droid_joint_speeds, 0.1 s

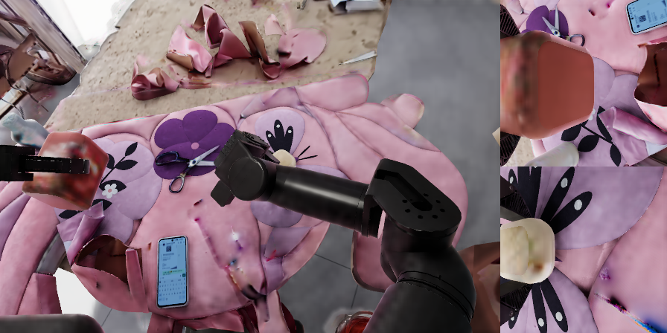R joints -74 -36 97 -100 46 26 86, 524 -185 103, 37 -35 -86, 70 71 1, 70. L joints 64 107 85 -127 -12 -39 -80, 396 230 348, 43 -3 -90, 7 100 0, 90. Camera 152 -204 823, 45 13 -88, 6 -99 -11

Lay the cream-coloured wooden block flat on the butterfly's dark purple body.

[0.00, 0.01, 0.03, -0.03, 0.01, 0.04, 0.00, 0.72, 0.00, 0.00, 0.00, 0.00, 0.00, 0.00, 0.00, 0.52]
